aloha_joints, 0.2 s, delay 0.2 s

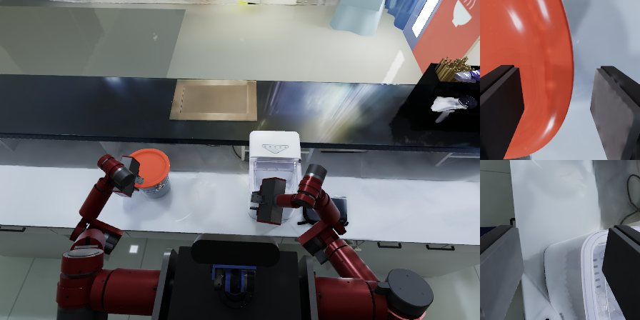R joints 158 -113 55 91 -146 115 -20, 336 -50 357, 35 46 -81, 93 -12 34, 46. L joints -119 -65 116 -112 -33 113 60, 459 469 224, 22 -1 -98, -97 9 -22, 39. Camera -92 -16 1285, 55 3 -84, 4 -100 -1
[-2.081, -1.134, 2.021, -1.961, -0.574, 1.980, 1.039, 0.50, 2.756, -1.969, 0.960, 1.591, -2.553, 2.004, -0.341, 0.58]

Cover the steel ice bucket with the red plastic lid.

[-2.125, -1.046, 1.900, -1.992, -0.689, 2.057, 1.100, 0.51, 2.756, -1.969, 0.960, 1.591, -2.553, 2.004, -0.341, 0.58]
